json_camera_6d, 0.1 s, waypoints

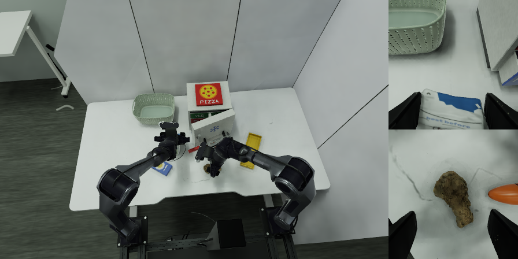R 85 159 1002, -13 43 89, 32 -83 45, 70. L -95 24 1051, 3 -25 97, 100 3 -2, 61. Camera 1038, -2 -48 -88
{"right": {"position": [0.085, 0.159, 1.002], "rotation": [-0.939, -0.342, 0.025, 0.316, -0.834, 0.452], "gripper": 0.070}, "left": {"position": [-0.095, 0.024, 1.051], "rotation": [0.023, -0.968, -0.249, 0.999, 0.029, -0.020], "gripper": 0.061}}

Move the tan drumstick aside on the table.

{"right": {"position": [0.085, 0.160, 1.002], "rotation": [-0.939, -0.342, 0.025, 0.316, -0.834, 0.452], "gripper": 0.069}, "left": {"position": [-0.098, 0.049, 1.067], "rotation": [0.007, -0.983, -0.182, 1.000, 0.011, -0.019], "gripper": 0.049}}
